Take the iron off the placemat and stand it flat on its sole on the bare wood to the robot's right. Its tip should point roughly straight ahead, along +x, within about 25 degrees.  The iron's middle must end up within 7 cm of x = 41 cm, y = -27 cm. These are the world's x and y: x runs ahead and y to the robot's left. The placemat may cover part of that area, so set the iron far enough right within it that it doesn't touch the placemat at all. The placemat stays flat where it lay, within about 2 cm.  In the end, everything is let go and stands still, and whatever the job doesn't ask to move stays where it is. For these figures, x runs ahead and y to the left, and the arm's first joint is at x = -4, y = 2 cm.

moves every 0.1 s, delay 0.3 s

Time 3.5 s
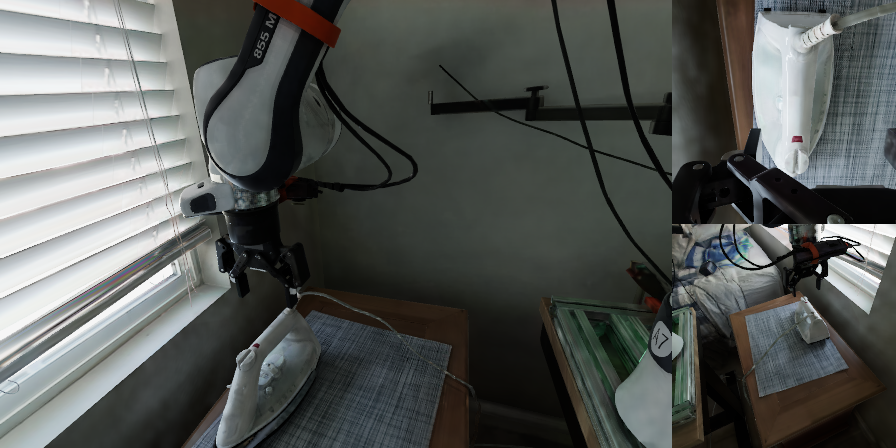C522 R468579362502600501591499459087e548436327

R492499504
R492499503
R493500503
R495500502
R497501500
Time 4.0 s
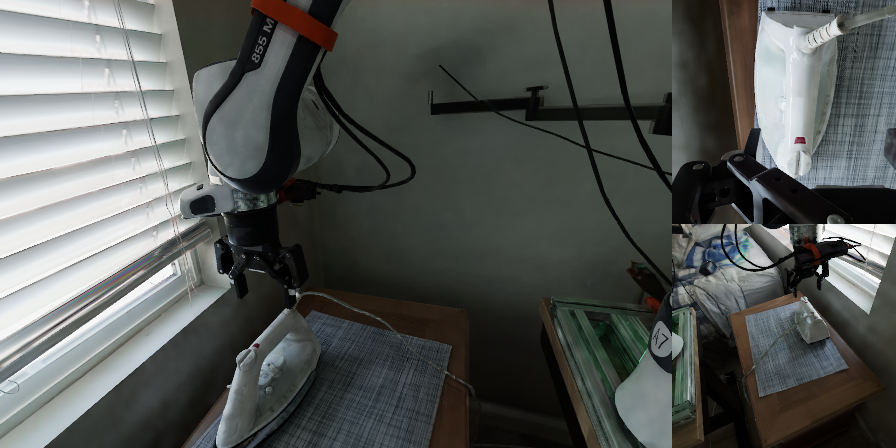C522 R467579363502600501591499460087e548437327

hold
hold
hold
hold
hold
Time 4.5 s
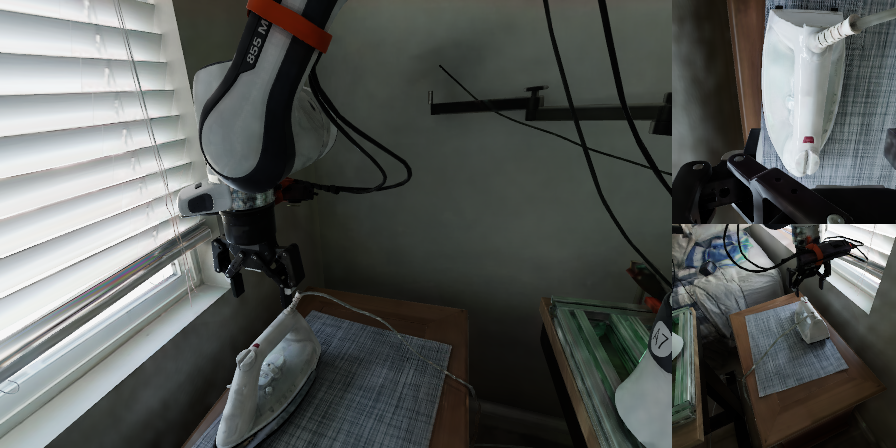C522 R466579363500600500591500460087e547437328

R499514500500501500500
R498529499500502500500
R498531499
R498540499500503500500
R497544499500504500500
R496545499500504500500
R496543499500504500500
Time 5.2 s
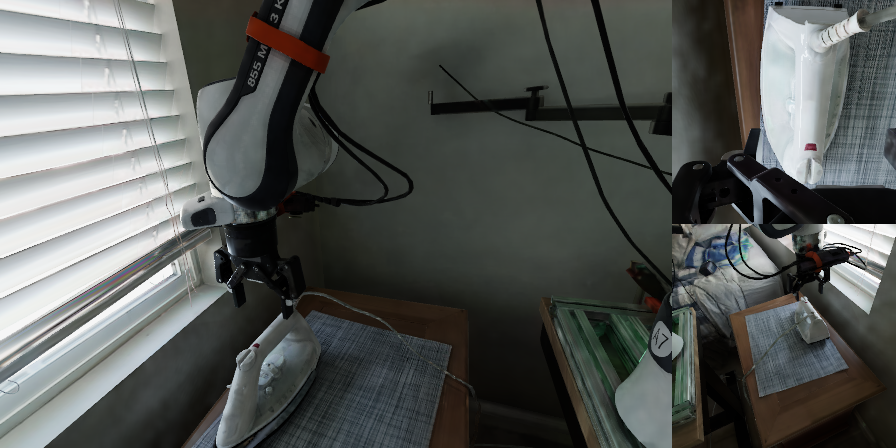C522 R466586363500600500591500459087e544440329

R496540500500503500500
R496528500
R496517500
R496507500500502500460
R496501500500502500460
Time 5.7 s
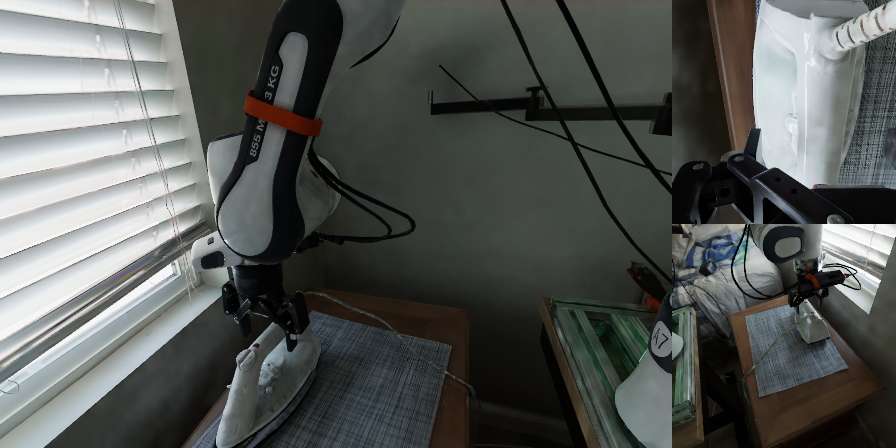C522 R466601363500600500591500458087e535448333

R497499500500502500460
R499499500500502500460
R500499499500502499460
R501500499500502499460
R501500499500501499460
